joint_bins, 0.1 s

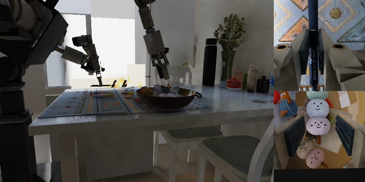R joints 47 83 135 52 -61 50 31, 548 -259 149, 34 3 -94, 9 -100 0, 36. L joints -12 77 -20 -125 -67 117 -100, 299 280 49, 19 0 -98, 0 -100 0, 9. Camera 273 -960 214, 22 96 -17, 98 -22 0

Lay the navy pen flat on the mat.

128 128 128 128 128 128 128 121 134 129 127 129 135 130 131 0
